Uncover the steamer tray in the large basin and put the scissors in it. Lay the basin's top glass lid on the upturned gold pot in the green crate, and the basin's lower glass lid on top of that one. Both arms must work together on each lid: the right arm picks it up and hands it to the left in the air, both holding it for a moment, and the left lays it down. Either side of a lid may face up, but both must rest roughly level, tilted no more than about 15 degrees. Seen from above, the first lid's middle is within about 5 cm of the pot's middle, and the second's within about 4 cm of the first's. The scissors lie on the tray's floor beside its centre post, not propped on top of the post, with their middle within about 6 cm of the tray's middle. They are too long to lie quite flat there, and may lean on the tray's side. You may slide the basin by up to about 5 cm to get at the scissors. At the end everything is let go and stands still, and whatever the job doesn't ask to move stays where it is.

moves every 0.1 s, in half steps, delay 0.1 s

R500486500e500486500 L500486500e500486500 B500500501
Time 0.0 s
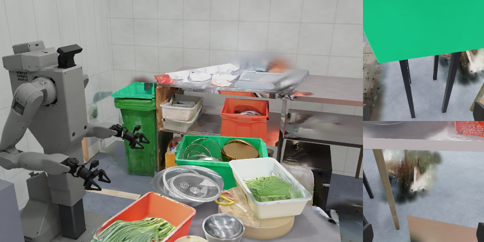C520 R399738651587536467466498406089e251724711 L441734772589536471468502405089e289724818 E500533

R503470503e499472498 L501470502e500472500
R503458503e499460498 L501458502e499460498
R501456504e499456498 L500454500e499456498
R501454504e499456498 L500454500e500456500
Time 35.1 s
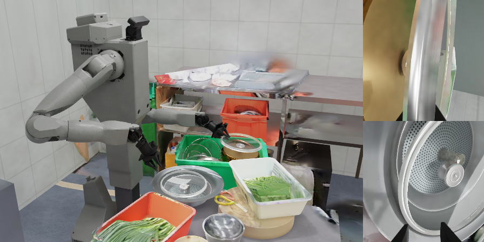C520 R469708644553585499584448489027e340643610 L571708740571534438527406480016e428694803 E500533

R498500494 L490526501506500506490
R497502492 L489526500505500507490
R497500492 L489526500505500507490
R497500492 L489526500505500507490
R497502492 L490526501505500507490
R497502492 L489526500505500507490
R497500492 L489526500505500507490
R497500492 L490526501505500507490
R498502494 L489526500505500507490
R497502492 L489526500505500507490
R499500492 L489524500505500507490
R497500492 L489524500505500507490
R497516491 L489524500505500507514
R496530489499502504500 L489524500505500507500
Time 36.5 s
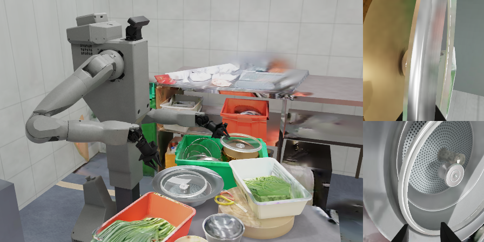C520 R469708644553585499584448489027e340643610 L571708740571533438527406480016e428694803 E500533

R497558484 L489526500505500507505
R500574481501502504500 L492520503504500505495
R502564482 L495512504503500503517
R505546485 L496514506503500503521
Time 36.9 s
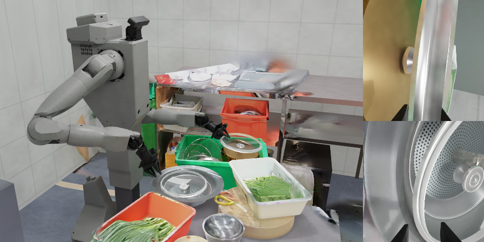C520 R469720642551586500586450488027e340646612 L571708739570534437527406480026e428694803 E500533

R515530488 L496514506503500503513
R518526490 L496514506
R515524488 L489508512
R513520489 L481504517
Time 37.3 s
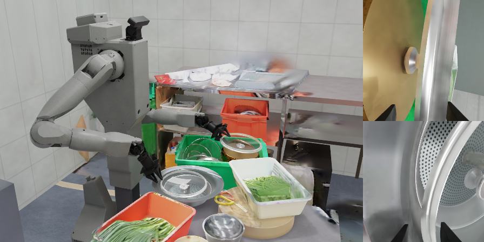C520 R471726642551586500586450488027e342651615 L570709739570534438528406480043e427694803 E500533

R507510491498502501472 L471498525
R501506491499502503472 L468490535
R497504492499502503485 L467490537
R498504494499502503484 L463490534
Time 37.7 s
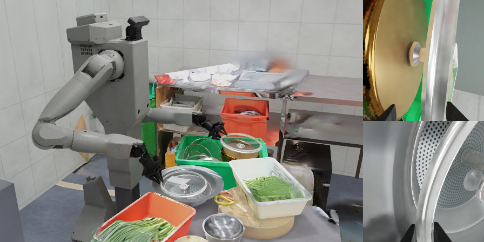C520 R472728642551586500585449487016e343653616 L566707743570535438528406480043e422693806 E500533

R498502494499502503484 L458488538
R498502494 L453484542
R498502494 L460490537
R498502494 L468496528
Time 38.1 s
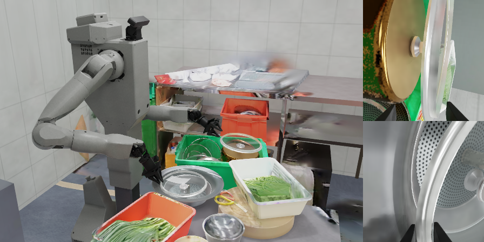C520 R472728642551586500585449487016e343653616 L558704750570535438528406480043e415691810 E500533

R497502492 L482500515
R498502494 L494502508
R498502494 L499502504
R498500494
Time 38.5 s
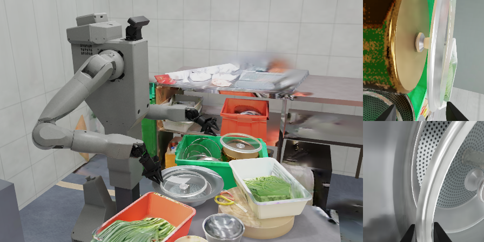C520 R472728642551586500585449487016e343653616 L555704752570536438529407479043e412690812 E500533

R498500494
R498502494
R498500494
R498500494
R498502494
R498500494
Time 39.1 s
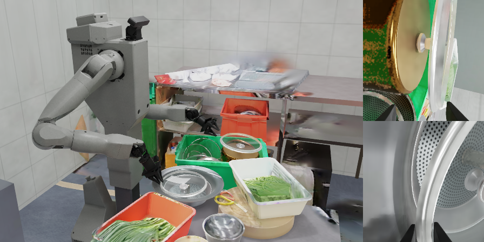C520 R472728642551586500585449487016e343653616 L555704753570536438529407479043e412690813 E500533

R498500494
R498500494
R498500494
R498492494498498501490 L494488494500504500513
R499482496 L487480488499506498513
R496458499498494501490 L469458473497512497507
R500436500497490499490 L454444461497518497500
